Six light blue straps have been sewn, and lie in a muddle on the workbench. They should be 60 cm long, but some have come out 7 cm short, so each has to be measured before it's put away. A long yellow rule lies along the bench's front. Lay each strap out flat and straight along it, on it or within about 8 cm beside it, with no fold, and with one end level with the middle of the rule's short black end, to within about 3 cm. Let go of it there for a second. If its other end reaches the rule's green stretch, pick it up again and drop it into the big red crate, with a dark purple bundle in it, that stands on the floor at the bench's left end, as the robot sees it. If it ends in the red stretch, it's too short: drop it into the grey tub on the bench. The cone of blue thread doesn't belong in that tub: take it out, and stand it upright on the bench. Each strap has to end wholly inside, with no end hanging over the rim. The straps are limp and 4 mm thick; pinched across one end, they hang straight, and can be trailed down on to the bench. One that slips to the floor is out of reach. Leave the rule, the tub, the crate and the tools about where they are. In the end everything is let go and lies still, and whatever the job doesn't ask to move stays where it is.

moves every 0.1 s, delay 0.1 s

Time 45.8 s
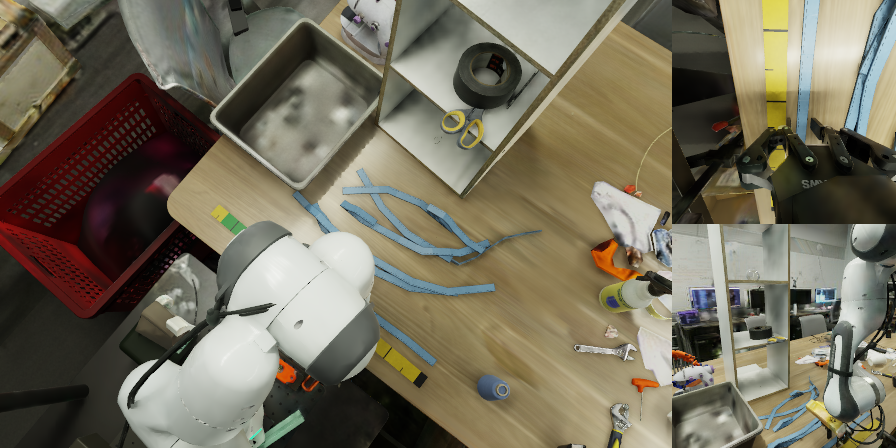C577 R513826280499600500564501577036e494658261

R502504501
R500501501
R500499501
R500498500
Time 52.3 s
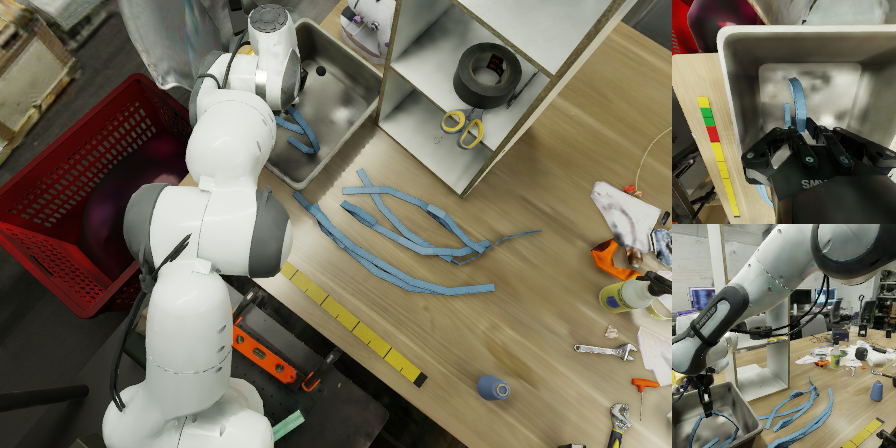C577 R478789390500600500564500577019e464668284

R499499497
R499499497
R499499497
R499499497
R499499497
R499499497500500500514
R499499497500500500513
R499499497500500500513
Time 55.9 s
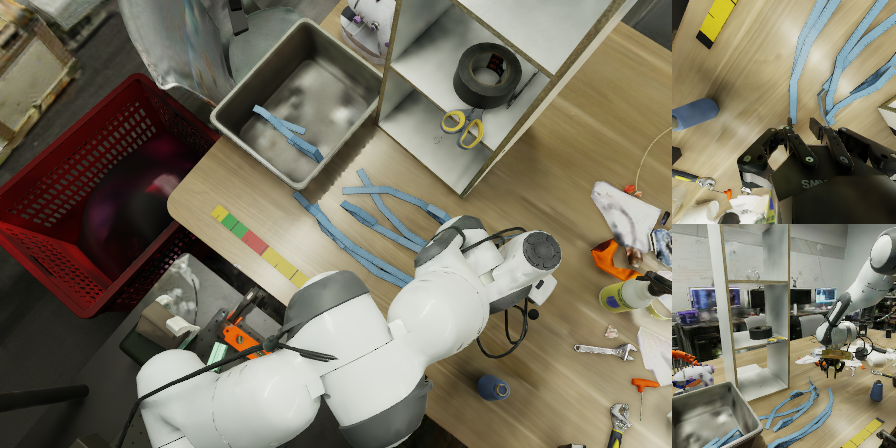C577 R595805283500600497492503600032e512665243

R524520505503496500500
R517512509503497500500
R512507509503498500500
R510505508
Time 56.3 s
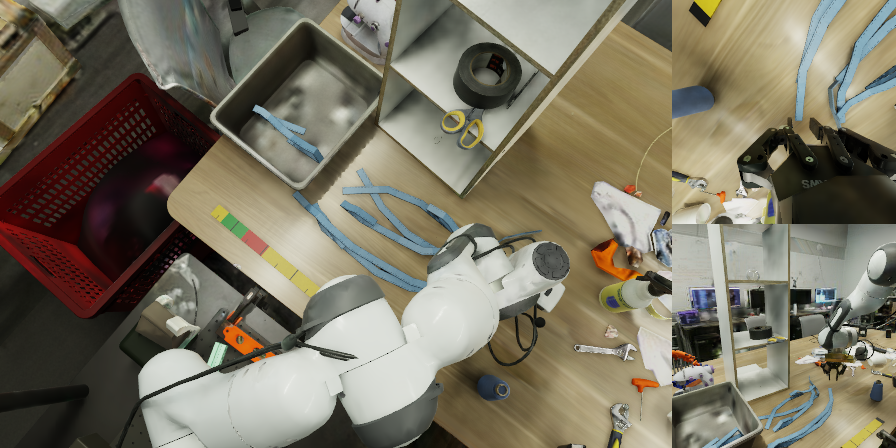C577 R599809283500600498489502599032e515670243

R509505507
R509505506
R508505506
R507505505
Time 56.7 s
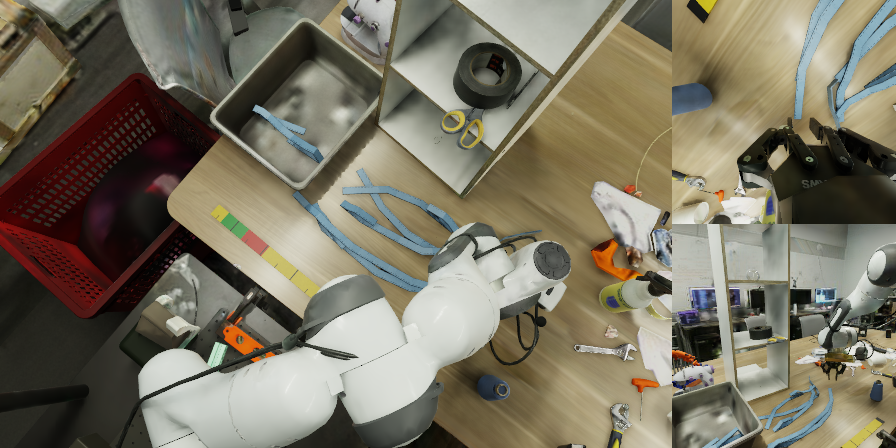C577 R600809283500600499488502599032e516671243

R505505503
R503503502
hold
hold
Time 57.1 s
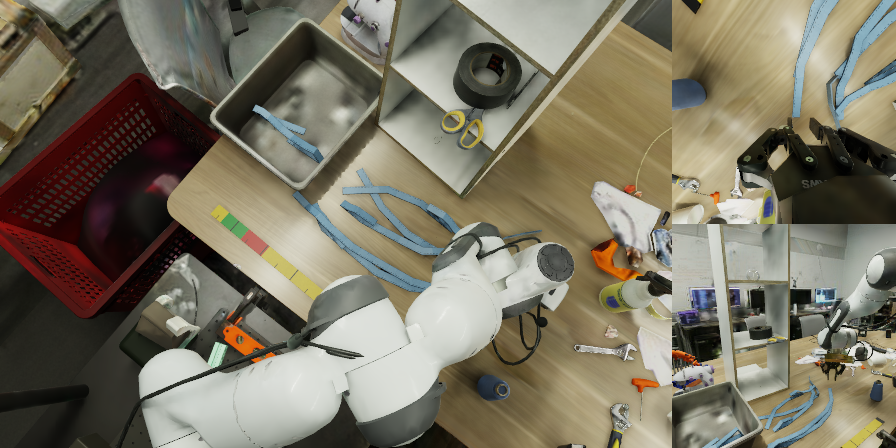C577 R602811284500600500488500599032e517673243

R498498500
R498498499
R498498499
R498498498
R498498499
R498498499
R499498499
R499498499
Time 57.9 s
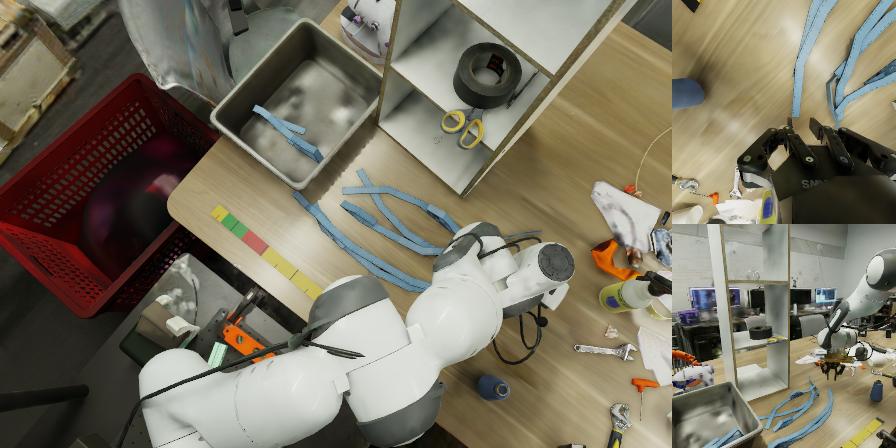C577 R601811284500600500488500599032e517674243

R496511499
R493524499499501500500
R490534500
R490542501500502500500
R495539502
R499535503500502497500
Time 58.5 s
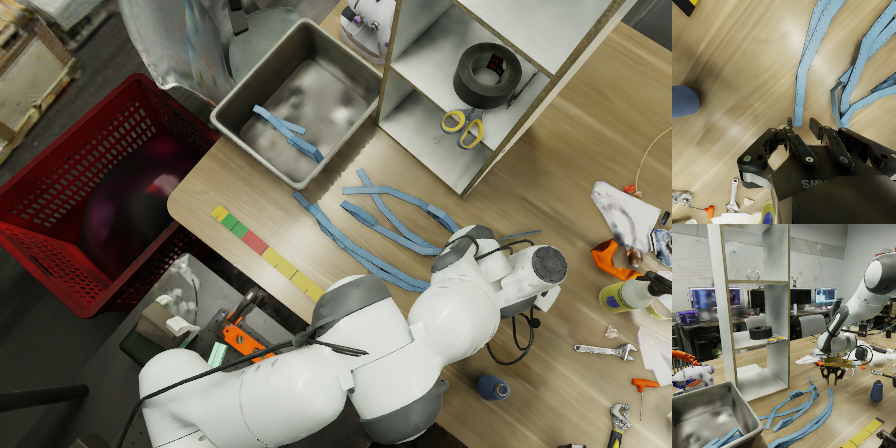C577 R597819283497600499488500599032e518677244

R504527504500502497500
R506521505500502496500
R508517505500502496500
R509515504500502496500
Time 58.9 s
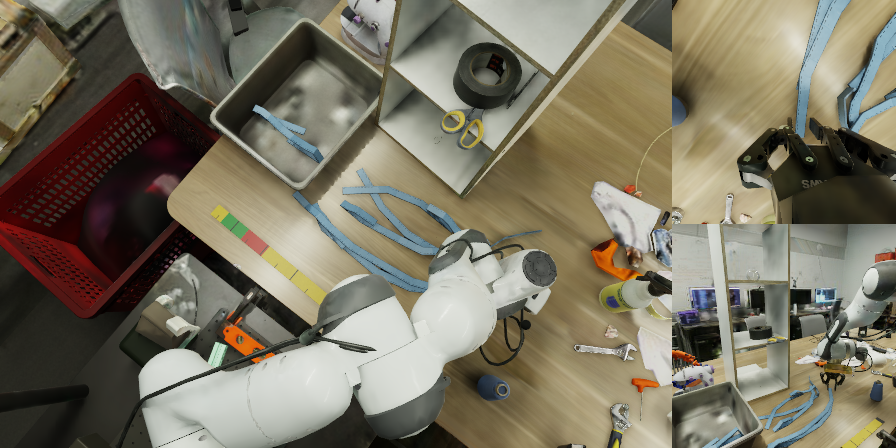C577 R596824284497600500488500599032e520680245

R508512503500502496500
R508510503500502496500
R508509503500502497500
R508508503500502497500
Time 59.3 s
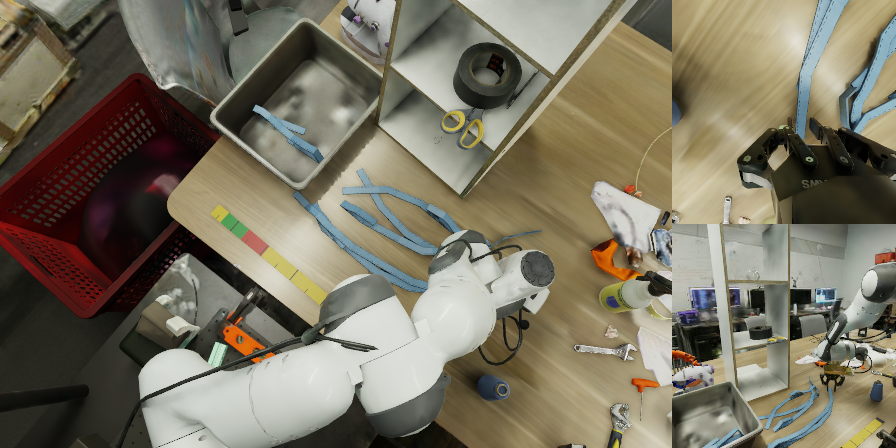C577 R596826284497600500488500599032e520682245

R508508503500502497500
R506507502500501497500
R504506501
R502503500
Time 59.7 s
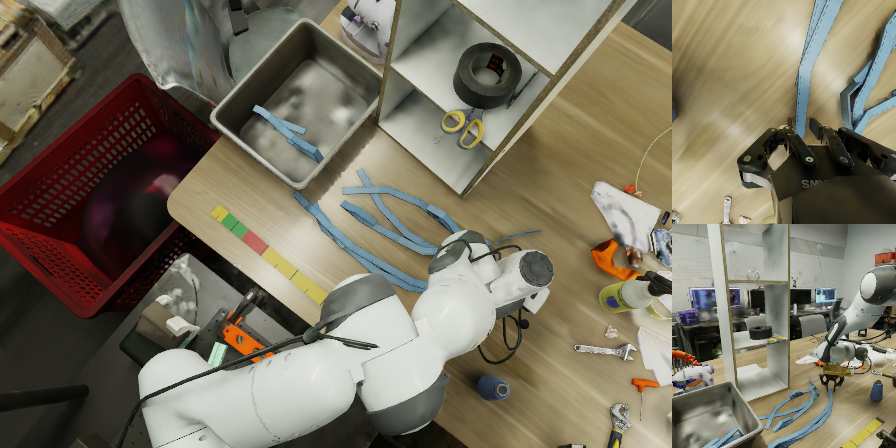C577 R598828285499600500490500599032e521683246

hold
hold
hold
hold
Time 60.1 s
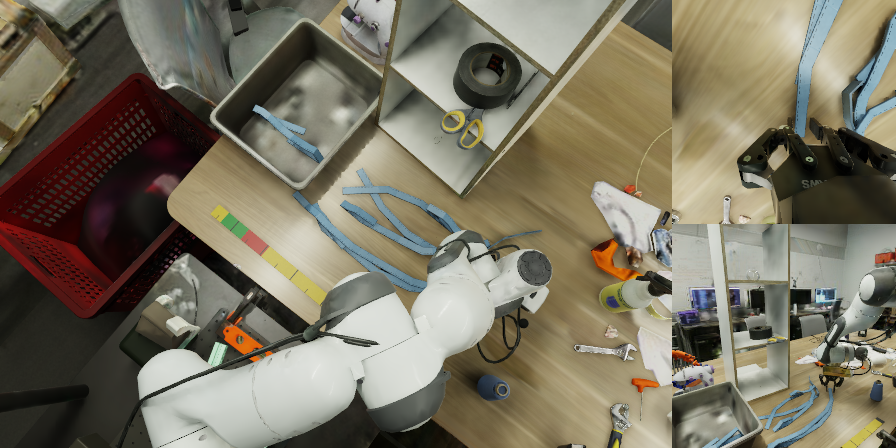C577 R598828284500600500490500599032e521683246

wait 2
R499499500500500500468
R499499500500500500468
R499499500500500500472
R498500499500500500480
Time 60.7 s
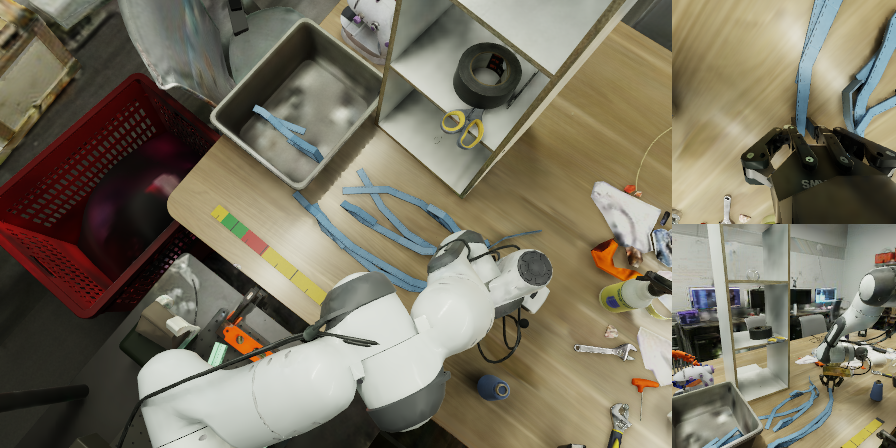C577 R599828285500600500490500599019e521683246

R498500499500500500482
R498500499500500500482
R499481499500500500482
R500462499
R501435499
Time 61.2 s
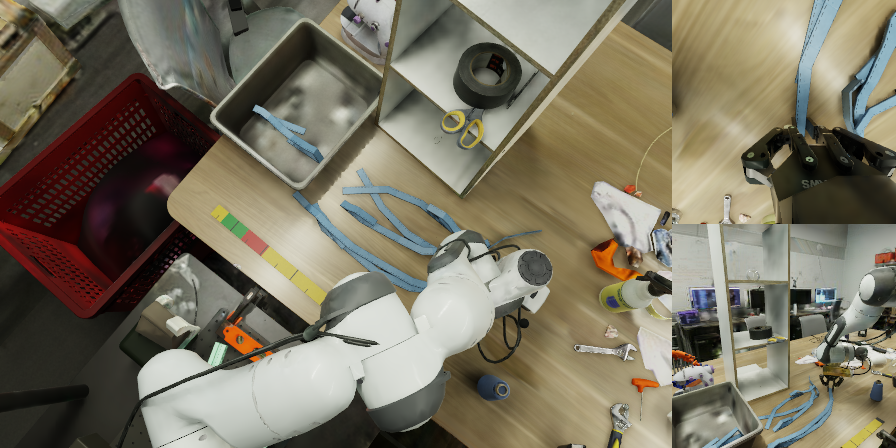C577 R600826285501600500490500599019e520681246

R498412498
R490398497499500503490
R482393496498500503490
R461401500499500504490
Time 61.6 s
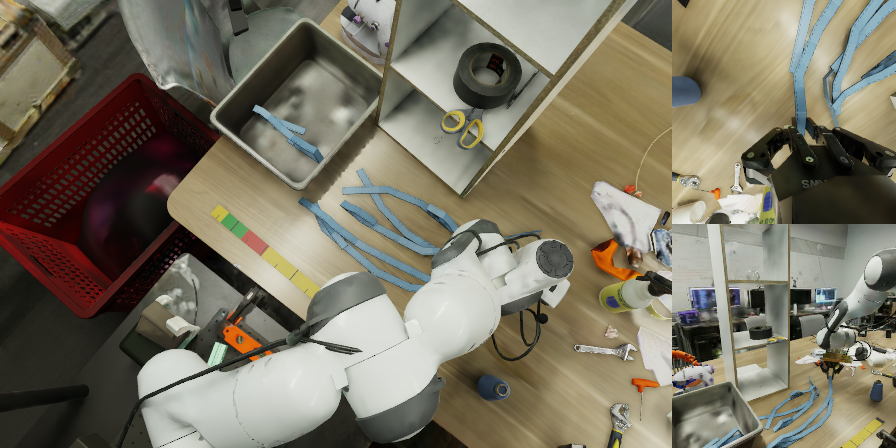C577 R603802286503600501490500599019e513669244

R443411504499501504490
R421432510499504504490
R406448513499506503490
R396463514499508503490
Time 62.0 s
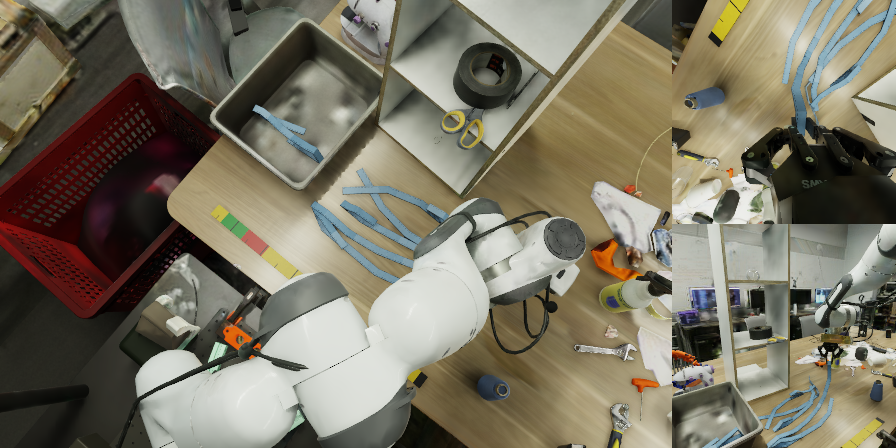C577 R590780291502600501493500600019e500652241

R393470513499508502490
R395473513500509501490
R398474512500509500490
R400473512500509499490
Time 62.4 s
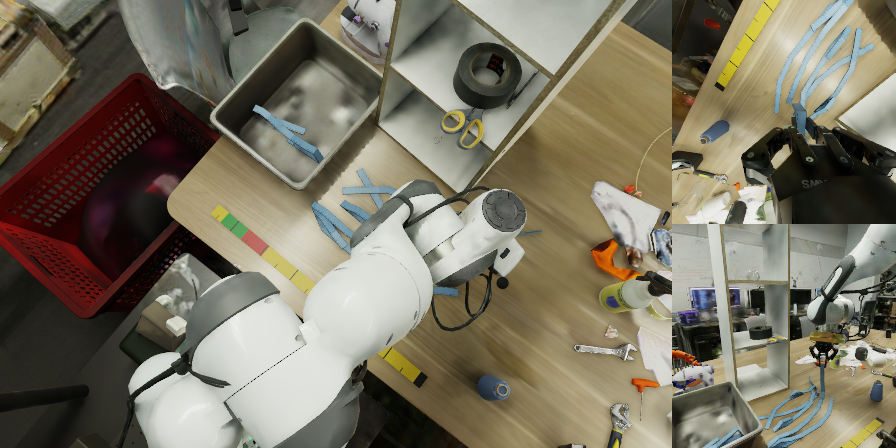C577 R561773299499600499502501600019e484640239

R401473512501509499490
R403472512501509499490
R404472512501509499490
R406472512501510499490
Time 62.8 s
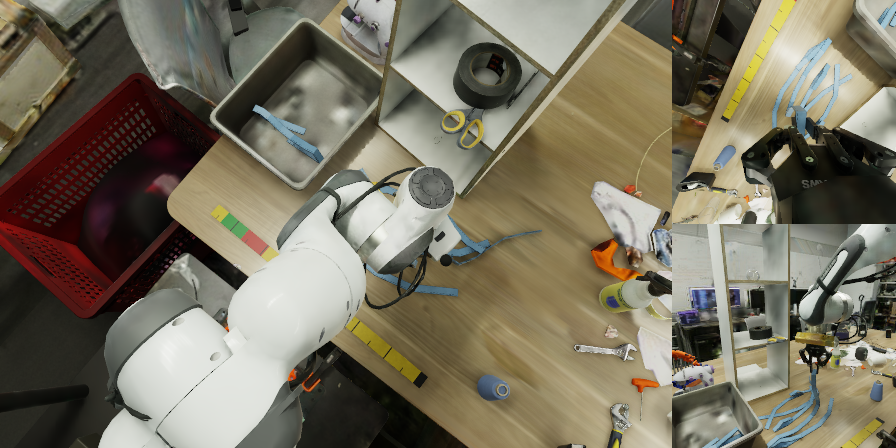C577 R529767307498600499512501599018e466633234

R407473512500510499490
R407474512500509499490
R408474511499509499490
R409475514499509499490
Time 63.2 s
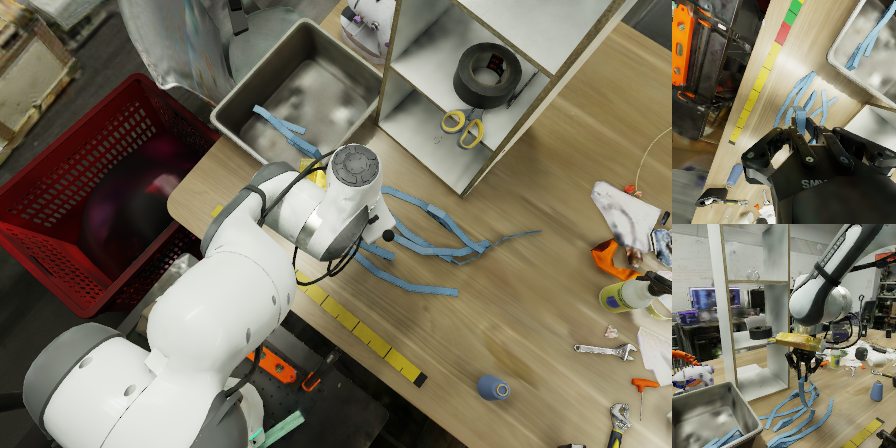C577 R505762314499600501520499598018e455630228

R411475516499510499490
R414476522499510499490
R417478526498510500490
R420480533498509500490
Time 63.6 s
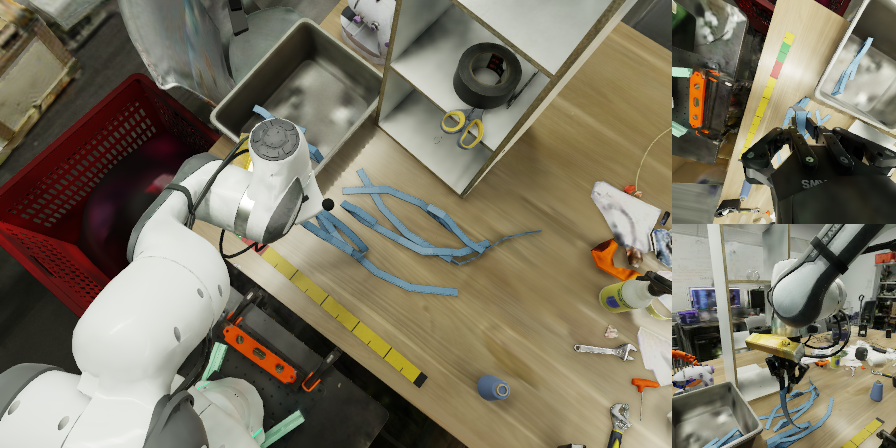C577 R479756322500600502529499596018e447629224

R423481540498509500490
R424482546498509501490
R425485550497509501490
R427486553496509501490
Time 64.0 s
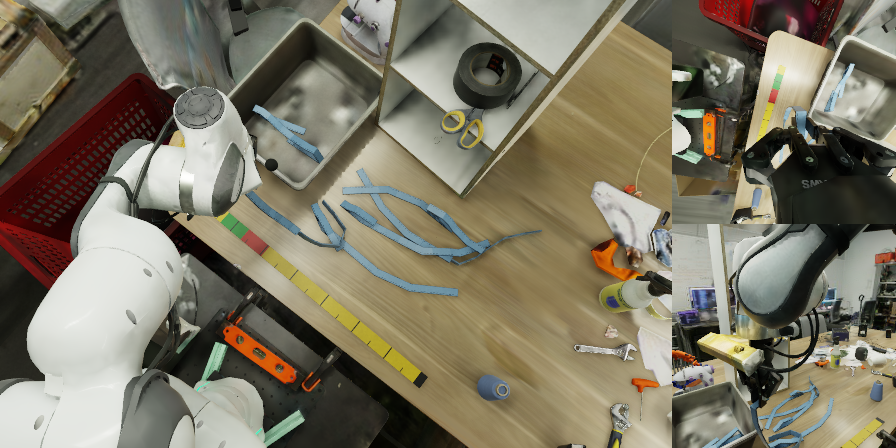C577 R454751334500600503538497592019e445630227

R429486555496509500490
R431477555496509500490
R433468554496509500490
R443454548497509500490
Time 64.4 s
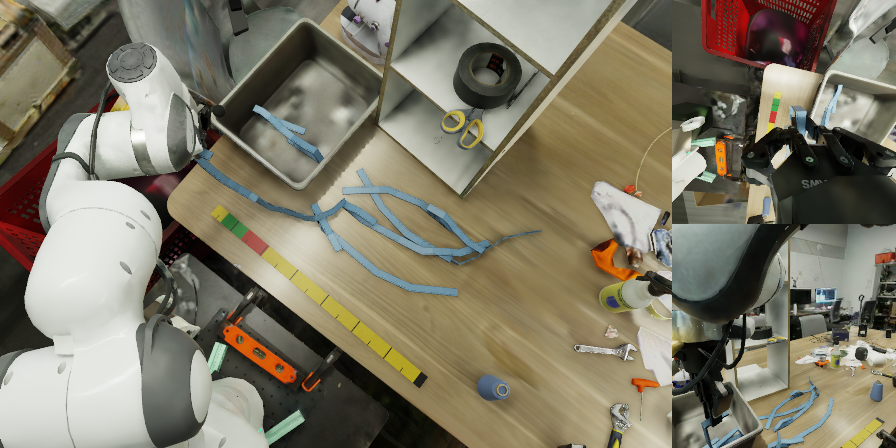C577 R429743350499600502547499588019e447632238

R453442543497509500490
R468431533497508499490
R478423525498508499490
R489418517498508499490
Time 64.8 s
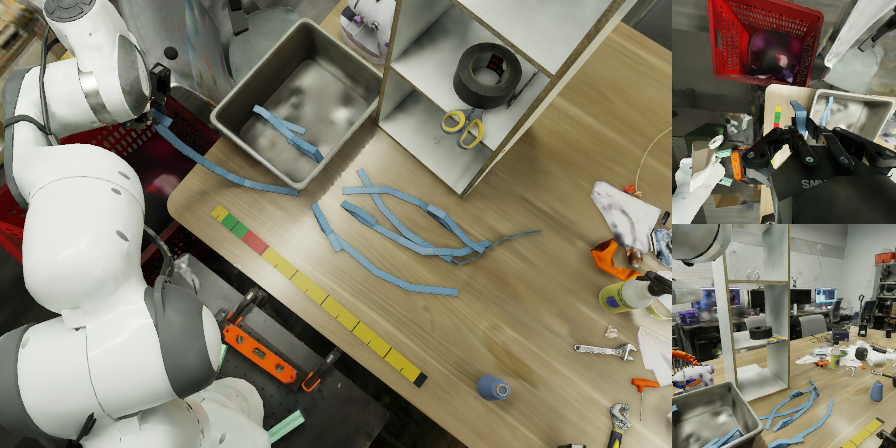C577 R418727358498600501554500584019e448633243

R495416510498508498490
R499416506498508499490
R501417503498507499490
R502432501498506499490
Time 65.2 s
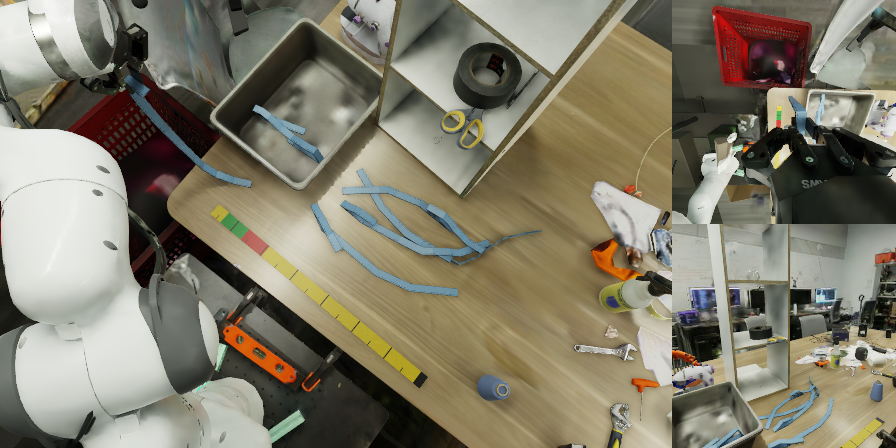C577 R417701361499600501561499579019e448634243

R502446501498505499490
R502465501498504499490
R502478502498503499490
R503489503498502499490
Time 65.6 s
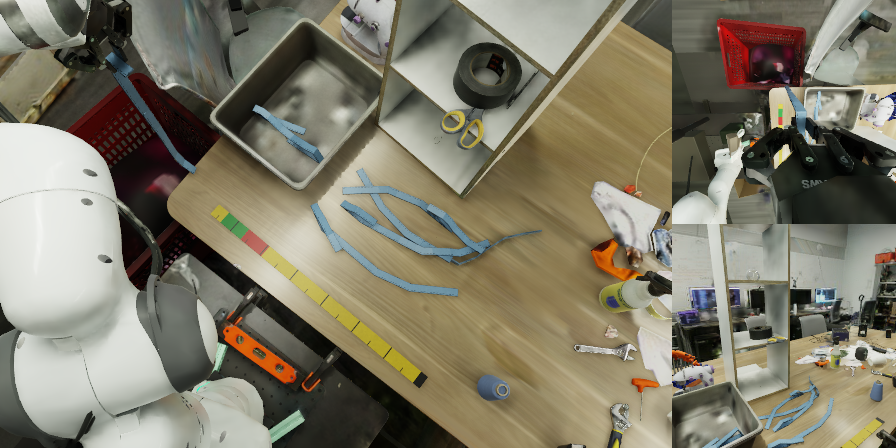C577 R416690361499600502564500577019e447634244

R504494503
R505496502
R505496501
R505495500
